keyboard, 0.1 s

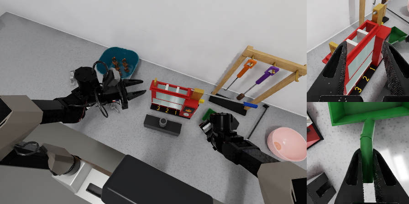R 253 656 163, 11 88 47, 63 30 -71, 14. L -44 448 269, 94 14 31, 31 0 -95, 40. Camera 727, 0 91 42, 100 0 0

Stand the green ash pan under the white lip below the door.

R> w3 q4 x14
